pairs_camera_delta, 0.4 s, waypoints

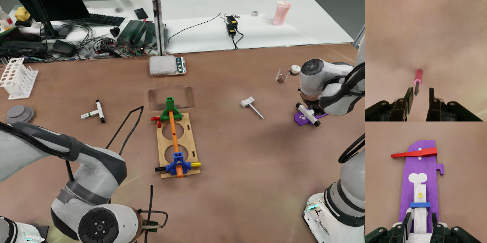R 605 -51 1080, 47 38 80, 41 71 -58, 34. L -135 326 743, 3 38 93, -100 -7 6, 28. Camera 857, 0 -62 -79

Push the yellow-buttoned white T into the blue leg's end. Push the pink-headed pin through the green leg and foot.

R: position x=+4 y=+4 z=+10 rotation rx=+0.7 ry=-0.7 rz=+1.8 | L: position x=+6 y=+10 z=+12 rotation rx=-1.2 ry=-0.7 rz=-0.7 grip=-1
